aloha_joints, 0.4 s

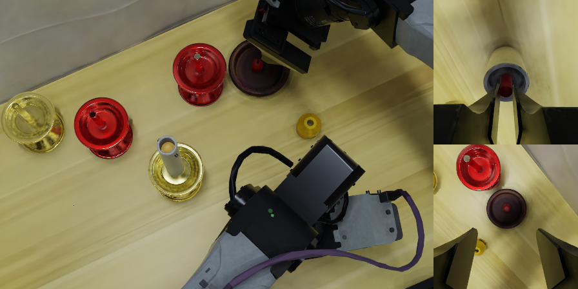R joints 10 102 85 -42 -25 -34, 407 -179 160, 39 50 -77, 78 -62 0, 74. L joints -66 117 98 -53 14 36, 157 -100 99, -11 -37 -92, -97 25 1, 16. Camera 117 23 958, 22 -9 -97, -38 -92 0
[-1.157, 2.044, 1.705, -0.924, 0.251, 0.627, 0.18, 0.181, 1.774, 1.483, -0.727, -0.435, -0.589, 0.85]

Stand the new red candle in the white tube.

[-1.154, 2.030, 1.951, -1.173, 0.251, 0.631, 0.05, 0.180, 1.775, 1.479, -0.729, -0.431, -0.589, 0.86]
